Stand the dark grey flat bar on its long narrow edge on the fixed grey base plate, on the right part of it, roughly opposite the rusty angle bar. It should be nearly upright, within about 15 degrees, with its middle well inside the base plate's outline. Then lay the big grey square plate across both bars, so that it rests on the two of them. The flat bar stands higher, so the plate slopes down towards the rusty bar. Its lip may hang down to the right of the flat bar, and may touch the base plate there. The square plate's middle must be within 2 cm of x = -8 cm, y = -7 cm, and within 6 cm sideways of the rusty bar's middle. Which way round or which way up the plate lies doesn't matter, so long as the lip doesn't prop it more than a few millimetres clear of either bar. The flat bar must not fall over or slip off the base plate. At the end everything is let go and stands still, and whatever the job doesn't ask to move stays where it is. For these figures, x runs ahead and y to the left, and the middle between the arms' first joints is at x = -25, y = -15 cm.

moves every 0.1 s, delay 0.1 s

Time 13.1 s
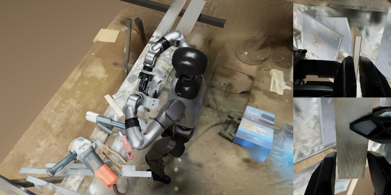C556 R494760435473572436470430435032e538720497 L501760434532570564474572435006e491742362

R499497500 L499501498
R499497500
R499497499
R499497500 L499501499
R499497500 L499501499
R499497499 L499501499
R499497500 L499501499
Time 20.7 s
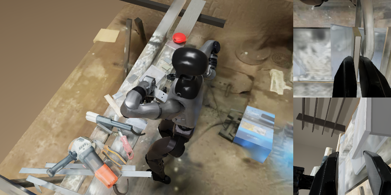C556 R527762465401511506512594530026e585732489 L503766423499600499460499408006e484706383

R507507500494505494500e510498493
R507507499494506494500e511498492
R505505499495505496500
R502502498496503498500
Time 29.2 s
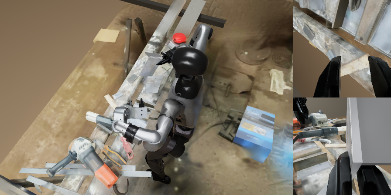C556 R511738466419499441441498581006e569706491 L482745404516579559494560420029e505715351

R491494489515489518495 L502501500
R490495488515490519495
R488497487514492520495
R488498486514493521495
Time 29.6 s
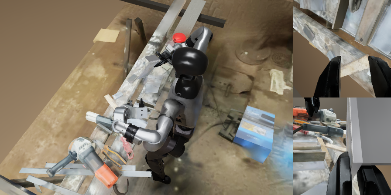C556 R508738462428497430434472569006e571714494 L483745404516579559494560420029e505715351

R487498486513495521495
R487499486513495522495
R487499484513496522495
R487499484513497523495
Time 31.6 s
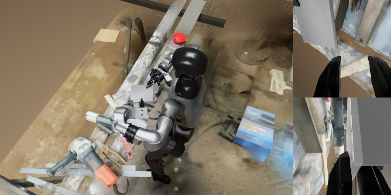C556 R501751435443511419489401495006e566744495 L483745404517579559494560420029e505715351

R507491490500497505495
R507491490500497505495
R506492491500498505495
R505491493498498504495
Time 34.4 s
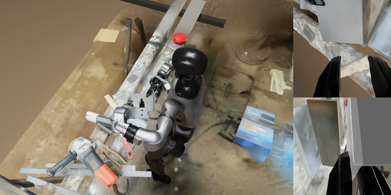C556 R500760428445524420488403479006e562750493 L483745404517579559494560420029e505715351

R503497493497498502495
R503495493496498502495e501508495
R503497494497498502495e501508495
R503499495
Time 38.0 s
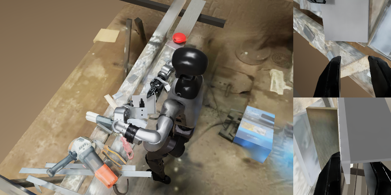C556 R501760427446520418491402482023e563752491 L483745404517579559494560420029e505715351

R498508504503501499513
R499509504503501498508
R499508503503501498505
R499508503504501498500
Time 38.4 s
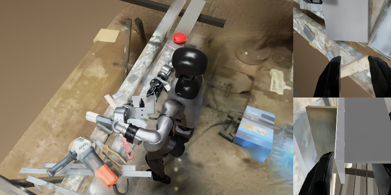C556 R501760427446518418492402483039e563752491 L483745404517579559494560420029e505715351

R499508503504501498500
R499508503504501498500
R505506511503501498500
R510504519503501498500
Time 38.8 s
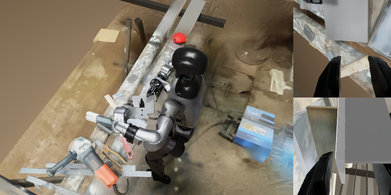C556 R501761427446519418492402483039e563751491 L483745404517579559494560420029e505715351

R514500524503501499500
R514496524
R513492522
R511488521
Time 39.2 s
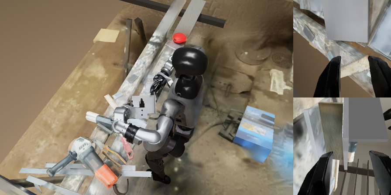C556 R506759435445520419491402482039e569743494 L483745404517579559494560420029e505715351

R510485520
R510484519
R506490513
R501496507e504496499
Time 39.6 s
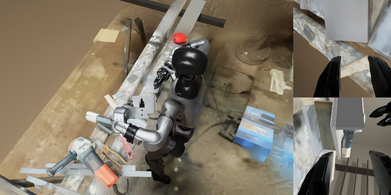C556 R510754440446520419491402482039e574733495 L483745404517579559494560420029e505715351

R498502505e501504499
R498506505503501498500
R498508506503502497500
R498507505503502497500
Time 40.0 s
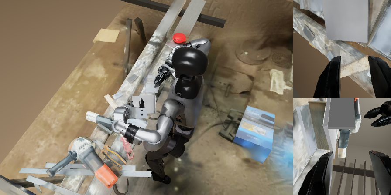C556 R511752441446518418493402483039e574732495 L483745404517579559494560420029e505715351

R498507505503502497500
R498507505503502498500
R498508505503502498500
R498508505503502498500
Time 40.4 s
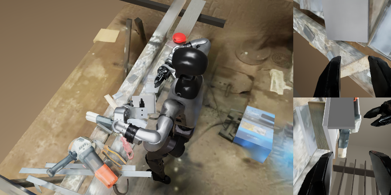C556 R511752441446518418493402483039e574732495 L483745404517579559494560420029e505715351

R498508505503502498500
R498508505503502498500
R498508505503502498500
R499506504503501498500
R499504502
R500502501
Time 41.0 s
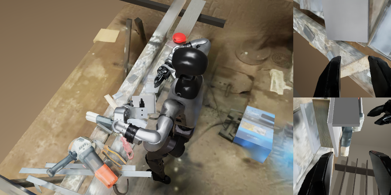C556 R510753442445520419491402481039e574732495 L483745404517579559494560420029e505715351

hold
hold
hold
hold
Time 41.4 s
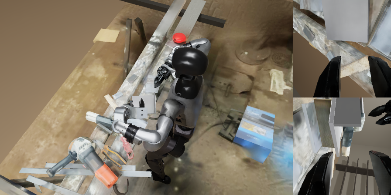C556 R510753442446521419491402481039e574732495 L483745404517579559494560420029e505715351

hold
hold
hold
hold
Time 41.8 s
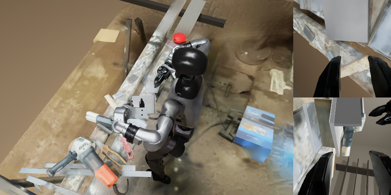C556 R510753442446521419491402480039e574732495 L483745404517579559494560420029e505715351

hold
hold
hold
hold
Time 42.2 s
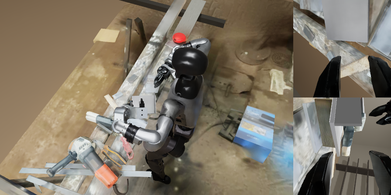C556 R510753442446521419491402480039e574732495 L483745404517579559494560420029e505715351

done
